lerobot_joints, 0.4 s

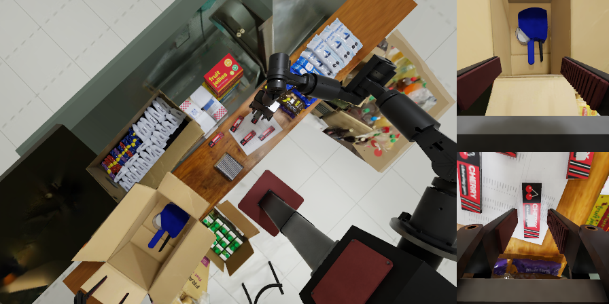R joints -51 56 81 -83 52 110 -60, 533 -316 29, 1 -1 -100, 100 6 0, 44. L joints 19 40 -84 -60 -76 124 60, 529 508 291, 1 -35 -94, -100 -4 0, 82. Camera 502 -50 980, 3 -4 -100, -77 -63 0
{"right_j1.pos": -51.4, "right_j2.pos": 56.0, "right_j3.pos": 81.3, "right_j4.pos": -83.4, "right_j5.pos": 51.8, "right_j6.pos": 109.6, "right_j7.pos": -59.9, "right_grip.pos": 51, "left_j1.pos": 19.1, "left_j2.pos": 40.0, "left_j3.pos": -83.7, "left_j4.pos": -60.0, "left_j5.pos": -75.8, "left_j6.pos": 123.8, "left_j7.pos": 60.2, "left_grip.pos": 96}

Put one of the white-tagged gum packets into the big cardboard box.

{"right_j1.pos": -51.8, "right_j2.pos": 56.6, "right_j3.pos": 80.9, "right_j4.pos": -82.5, "right_j5.pos": 51.3, "right_j6.pos": 108.6, "right_j7.pos": -60.4, "right_grip.pos": 50, "left_j1.pos": 19.1, "left_j2.pos": 40.0, "left_j3.pos": -83.7, "left_j4.pos": -60.0, "left_j5.pos": -75.8, "left_j6.pos": 123.8, "left_j7.pos": 60.2, "left_grip.pos": 100}
